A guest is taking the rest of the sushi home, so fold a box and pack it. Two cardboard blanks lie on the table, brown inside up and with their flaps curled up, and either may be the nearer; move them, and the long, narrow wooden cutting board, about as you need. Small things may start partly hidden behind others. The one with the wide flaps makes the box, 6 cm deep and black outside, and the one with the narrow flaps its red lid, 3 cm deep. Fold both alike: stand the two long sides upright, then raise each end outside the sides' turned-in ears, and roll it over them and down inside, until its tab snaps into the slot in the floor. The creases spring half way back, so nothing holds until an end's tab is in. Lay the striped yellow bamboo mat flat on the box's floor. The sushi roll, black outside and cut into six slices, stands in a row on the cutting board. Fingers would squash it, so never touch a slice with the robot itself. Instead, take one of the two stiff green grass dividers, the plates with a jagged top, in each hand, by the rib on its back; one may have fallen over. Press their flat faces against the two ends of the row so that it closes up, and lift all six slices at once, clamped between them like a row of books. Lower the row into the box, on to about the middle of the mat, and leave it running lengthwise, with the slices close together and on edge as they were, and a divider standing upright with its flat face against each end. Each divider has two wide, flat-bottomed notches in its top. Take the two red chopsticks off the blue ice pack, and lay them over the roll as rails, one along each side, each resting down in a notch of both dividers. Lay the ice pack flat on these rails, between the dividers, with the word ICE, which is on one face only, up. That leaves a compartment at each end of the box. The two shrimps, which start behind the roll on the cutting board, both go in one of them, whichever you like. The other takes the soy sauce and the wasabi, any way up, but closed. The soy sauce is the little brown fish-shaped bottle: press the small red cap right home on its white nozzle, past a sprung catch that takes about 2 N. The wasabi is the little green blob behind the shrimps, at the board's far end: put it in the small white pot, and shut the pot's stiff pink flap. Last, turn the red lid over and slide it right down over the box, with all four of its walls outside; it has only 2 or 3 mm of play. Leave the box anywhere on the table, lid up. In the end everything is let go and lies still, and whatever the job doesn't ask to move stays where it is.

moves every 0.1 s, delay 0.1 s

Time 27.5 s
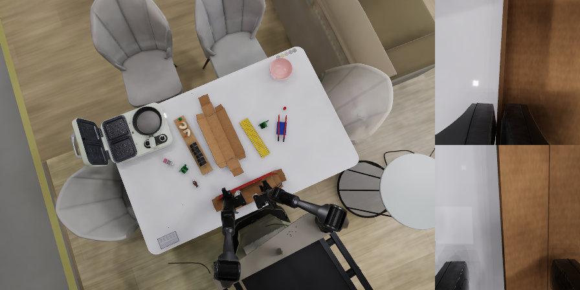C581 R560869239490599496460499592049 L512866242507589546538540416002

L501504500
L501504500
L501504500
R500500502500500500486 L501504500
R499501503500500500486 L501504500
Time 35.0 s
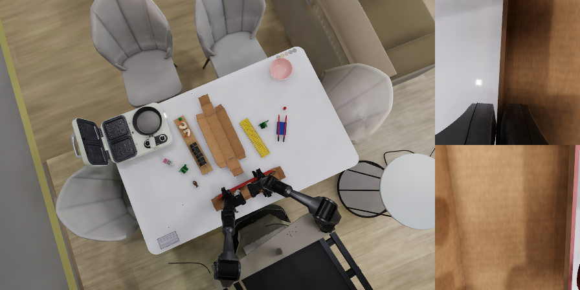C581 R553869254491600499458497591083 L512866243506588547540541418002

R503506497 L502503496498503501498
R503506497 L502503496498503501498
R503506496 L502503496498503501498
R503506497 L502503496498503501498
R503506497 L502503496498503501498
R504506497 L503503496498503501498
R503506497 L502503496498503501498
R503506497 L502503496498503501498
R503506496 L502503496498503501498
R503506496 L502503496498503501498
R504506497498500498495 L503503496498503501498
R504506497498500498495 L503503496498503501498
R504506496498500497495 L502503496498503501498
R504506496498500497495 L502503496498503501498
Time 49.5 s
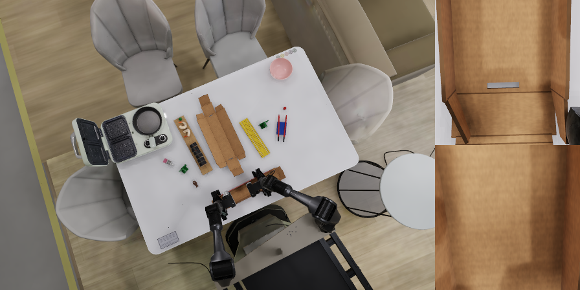C581 R552869255490599500456496590079 L502862229521597509538500408082

R505505496498501497500 L493514497499496501500
R504505496498501497500 L494513497499496501500
R505505496498501497500 L494513498499495501500
R505505496498501497500 L494512498499495501500
R505505496498501497500 L493512497499495500500
R505505496498501497500 L493512498499495500500
R505505496498501497500 L493512498499496501500
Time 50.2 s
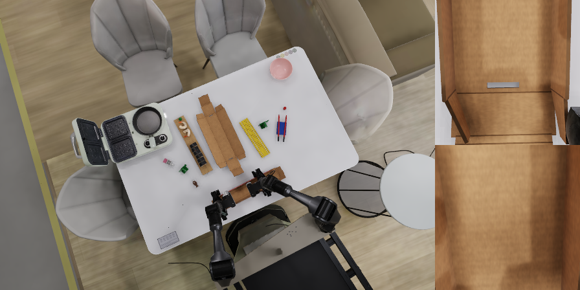C581 R552869255490599500456496590079 L502862229521597509539500408082

R505505496498501497500 L494512498499496501500
R505505496498501497500 L493512498499496501500
R505505496498501497500 L493512498499495500500
R505505496498501497500 L493512498499495500500
R505505496498501497500 L493512498499496501500
R505505496498501497500 L493512497499496501500
R505505496498501497500 L493512498499496501500
R505505496498501497500 L493512498499495500500
R505505496498501497500 L493512498499495500500
R505505496498501497500 L493512498499496501500
R505505496498501497500 L494512498499496501500
R505505496498501497500 L494512498499496501500
R505505496498501497500 L493512498499495500500
R505505496498501497500 L493512498499495500500
R505505496498501497500 L493512497499496500500
R505505496498501497500 L493512498499496501500
R505505496498501497500 L494513498499496501500
R505505496498501497500 L493513497499496501500
R504505496498501497500 L492514497499495500500
R505505496498501497500 L492514497499495500500
R505505496498501497500 L492515497499496501500
R505505496498501497500 L493515497499496501500
R505505496498501497500 L493514497499496501500
R505505496498501497500 L494513497499496501500
R505505496498501497500 L494513497499496500500
R505505496498501497500 L494512498499496500500
R505505496498501497500 L493512497499496501500
R505505496498501497500 L494512497499496501500
R505505496498501497500 L494512497499496501500
R505505496498501497500 L493512497499496500500
R505505496498501497500 L493512498499495500500
R505505496498501497500 L493512497499496501500
R505505496498501497500 L494512497499496501500
R505505496498501497500 L494512497499496501500
R505505496498501497500 L493512498499496500500
R505505496498501497500 L493512498499496500500
R505505496498501497500 L493512497499496501500
R505505496498501497500 L494512497499496501500
R505505496498501497500 L494512498499496500500
R504505496498501497500 L493512498499496500500
R505505496498501497500 L493512497499496501500
R505505496498501497500 L494512497499496501500
R505505496498501497500 L494512498499496501500
R505505496498501497500 L493512498499496500500
R505505496498501497500 L493512498499496500500
R505505496498501497500 L493513497499496501500
R505505496498501497500 L493513497499496501500
R505505496498501497500 L493514497499496500500
R505505496498501497500 L492514497499496500500
R505505496498501497500 L492515497499496501500
R505505496498501497500 L492515497499496501500
R505505496498501497500 L493514497499496500500
R505505496498501497500 L493514497498496501500
R505505496498501497500 L494513497499496501500
R505505496498501497500 L494512497499496501500
R505505496498501497500 L494512498499496500500
R505505496498501497500 L493512498498495500500
R504505496498501497500 L493512497498496501500
R505505496498501497500 L494512497499496501500
R505505496498501497500 L493512497499496500500
R505505496498501497500 L493512498499495500500
R505505496498501497500 L493512497498496501500
R505505496498501497500 L494512498498496501500
R505505496498501497500 L493512498499496501500
R505505496498501497500 L493512498499495500500
R505505496498501497500 L493512498499496500500
R505505496498501497500 L493512497499496500500
R505505496498501497500 L494512498499496501500
R505505496498501497500 L494512498499496501500
R505505496498501497500 L494512498499496501500
R505505496498501497500 L493512498499496500500
R505505496498501497500 L493512498499496500500
R505505496498501497500 L493512498499496501500
R505505496498501497500 L494512497498496501500
R505505496498501497500 L493513497498496501500
R505505496498501497500 L493513498499496500500
R504505496498501497500 L492514497499496500500
R505505496498501497500 L492514497499496500500
R505505496498501497500 L493515497499496501500
R505505496498501497500 L493516497498496501500
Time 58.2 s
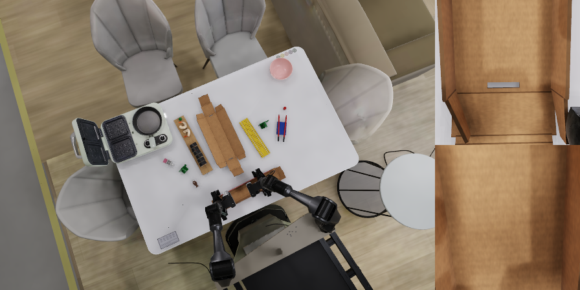C581 R552869255490599500456496590079 L502862229521597509539500408083

R505505496498501497500 L493515497498496501500
R505505496498501497500 L493513498499496501500
R505505496498501497500 L494513498499496500500
R505505496498501497500 L494512498498496500500
R505505496498501497500 L493512498498496501500
R505505496498501497500 L494512498498496501500
R505505496498501497500 L493512498499496500500
R505505496498501497500 L493512498499495500500
R505505496498501497500 L493512498499496500500
R505505496498501497500 L494512498499496501500
R505505496498501497500 L494512498499496501500
R505505496498501497500 L494512498498496501500
R505505496498501497500 L493512498499496500500
R505505496498501497500 L493512498499496500500
R505505496498501497500 L493512498499496500500
R505505496498501497500 L494512498499496501500
R505505496498501497500 L494512498499496501500
R505505496498501497500 L494512498499496501500
R505505496498501497500 L493512498499496500500
R505505496498501497500 L493512498499496500500
R505505496498501497500 L493512498499496501500
R505505496498501497500 L494512498499496501500
R505505496498501497500 L494512498499496501500
R505505496498501497500 L493513498499496500500
R505505496498501497500 L493513498499496500500
R505505496498501497500 L492514497499496501500
R505505496498501497500 L492515497499496501500
R505505496498501497500 L492515497499496501500
R505505496498501497500 L492515497499496501500
R505505496498501497500 L493515497499496501500
R505505496498501497500 L494514498499497501500
R505505496498501497500 L494513498499496501500
R504505496498501498500 L494512498499496501500
R505505496498501497500 L493512498499496500500
R505505496498501497500 L493512498499496500500
R505505496498501497500 L493512498499496501500
R505505496498501497500 L494513498498496501500
R505505496498501497500 L494512498499496501500
R505505496498501497500 L493512498499496500500
R505505496498501497500 L493512498499496500500
R504505496498501497500 L493512498499496500500
R505505496498501497500 L494513498499496501500
R505505496498501497500 L494513498499497501500
R505505496498501497500 L494512498499496501500
R505505496498501497500 L493512498499496500500
R505505496498501497500 L493512498499496500500
R505505496498501497500 L493512498499496501500
R505505496498501497500 L494513498499497501500
R505505496498501497500 L494513498499496501500
R505505496498501497500 L493512498499496500500
R505505496498501497500 L493512498499496500500
R505505496498501497500 L493512498499496501500
R505505496498501497500 L494512498499496501500
R505505496498501497514 L494507498499496501500
R505505496497501497500 L493503498499496500500
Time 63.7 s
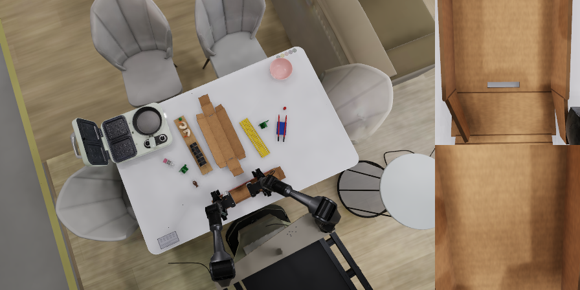C581 R552869255490600499456496590079 L502862229521597509539500408083

R504504496497501497496 L493500498499496500500
R502499498 L494498498499496500500
R502499499 L493496496499495500500
R502499499 L493495494499494500500
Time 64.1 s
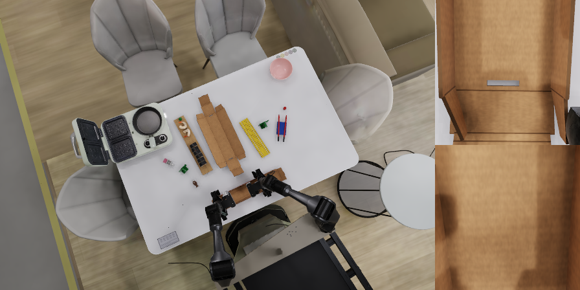C581 R553871254492600497457499590079 L502862229521597509539500408083

R502498500498500499500 L492493493499494500500
R502498500 L491491492499493500500
R501499500498500498509 L492491494500493500500
R501498499499500499514 L494492495500494499500
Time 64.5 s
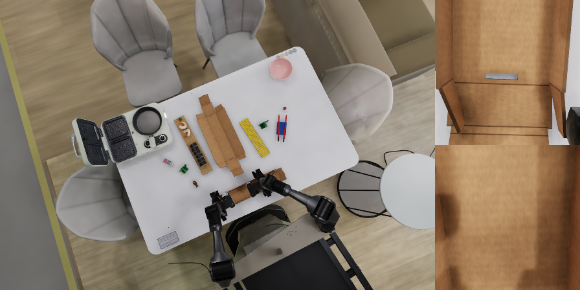C581 R553871254493600497457500590079 L501862228519598508541500409083

R501498499 L496492497500495499500
R501499500499500499496 L496491498501495499500
L496491499501495499500
L496491500501495499500
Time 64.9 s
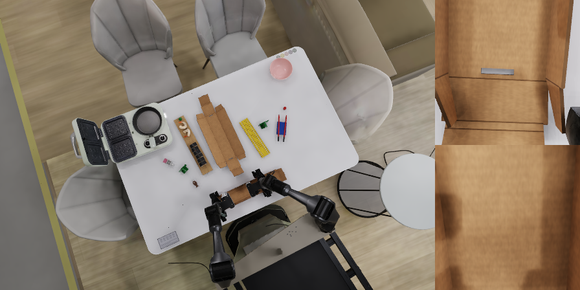C581 R553871253493600496458501591081 L501862227519598508541499409083

L496491500501495499500
L496491499501495499500
L497491500501495499500
R501499500500500500509 L496491500501495499500
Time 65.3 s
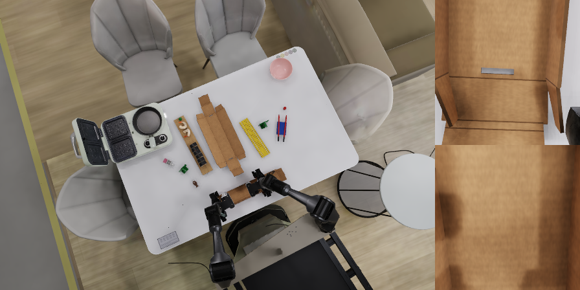C581 R553871254493600496458501591079 L501862227519598508541499409083

L496491499501495499500
L496491499501495499500
L496491500501495499500
L497494497501497499500
L497497495501498499500
L497504495
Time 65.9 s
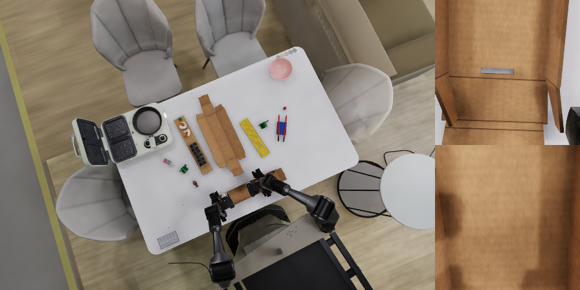C581 R553871254493600496458501591079 L501862227519598508541499409083

L497510497
L497506501501496499483
L498503500500495498483
L498495503501495498473
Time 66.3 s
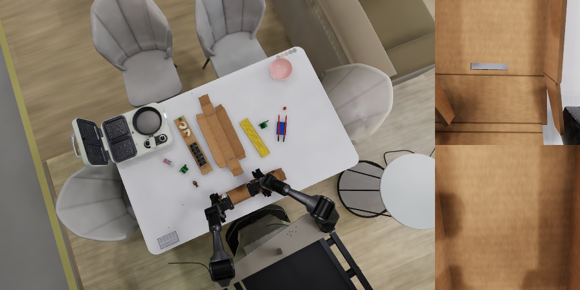C581 R553871254493600496458501591079 L500866225518598507539499408071

L498493504501495498481
L498492505502495498473
L498492506502495498481
L500491508502495498484
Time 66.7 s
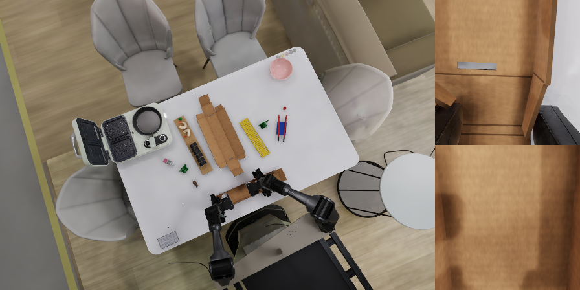C581 R553871254493600496458501591079 L500867225518598506539498408036

L502491509503495498493
L504490511503495498490
L505489512503494498493
L504489512503494498500
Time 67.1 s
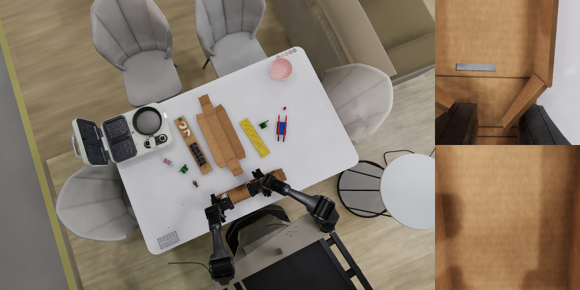C581 R553871254493600496458501591079 L501868225518598505538497408020

L502488511504494498500
L501488510504494498500
L501488510504494498500
L497479508503494498500
L493471506503495498500
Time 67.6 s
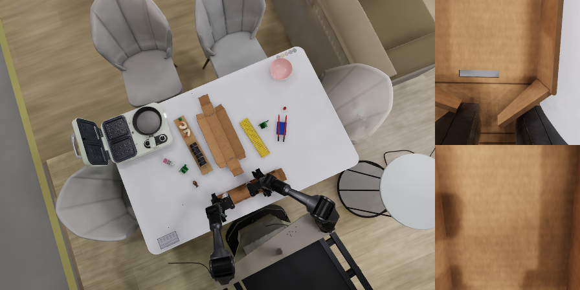C581 R553871254493600496458501591079 L501868225518598505538497408019

L490464504504494498500
L487459501504495499500
L490467502503495499500
L494476502502495499500
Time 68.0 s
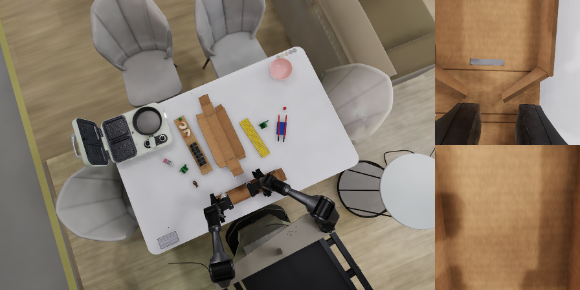C581 R553871254493600496458501591079 L499862226519598506539498408019

L496482503503495499500
L497484504503495499500
L498484504503495498500
L498485504503495498500
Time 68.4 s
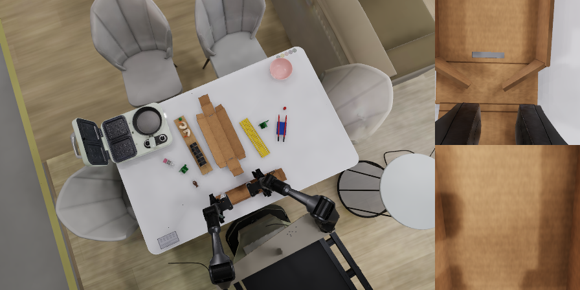C581 R553871254493600496458501591079 L498861225519598505539498408019

L498485504503495498500
L498485504503495499500
L498485504503495499500
L498485504503495498500
L498485504503495498500
L498485504503495498500
L498485504503495498500
L499485504503495498500
L499485504503495498500
L499485504503495498500
L499485504503495498500
L499485504503495498500
L499487504502496499500
L500492503502497499500
L500496502
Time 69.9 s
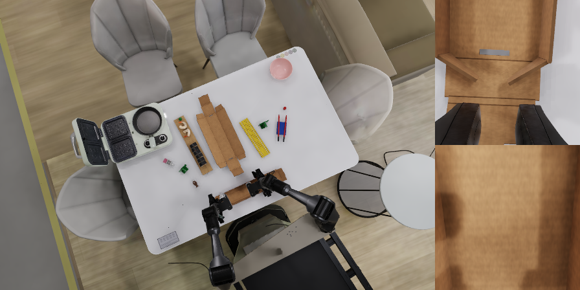C581 R553871254493600496458501591079 L498858226519598508541499409019

L500498501
L500498501
L500498501
L500498501
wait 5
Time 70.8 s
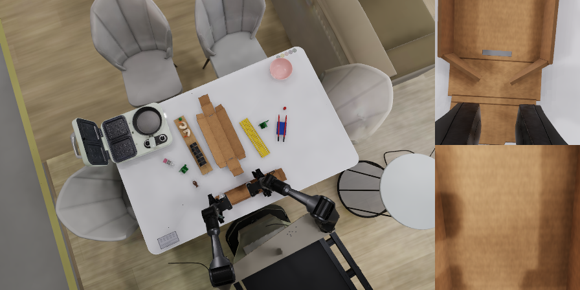C581 R553871254493600496458501591079 L498857226519598509542500409019

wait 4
L498499500499492501500
L495498499498485502500
L492498499497479502500
L490498498497478503500
L489498498497478504495
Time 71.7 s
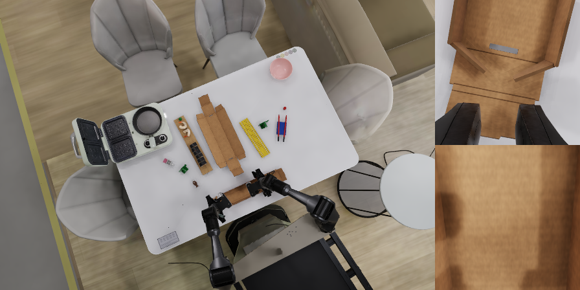C581 R553871254493600496458501591079 L497856226517598509557498418019

L489498498498478504495
L489499498498478504495
L489500499498478504500
L488501498497478503500
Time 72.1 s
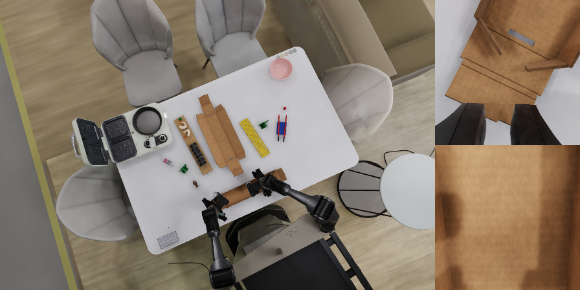C581 R553871254493600496458501591079 L494855225512599509577496436013

L488502498497478503500
L488503498497478502500
L488504498497478502500
L488506498497478501500
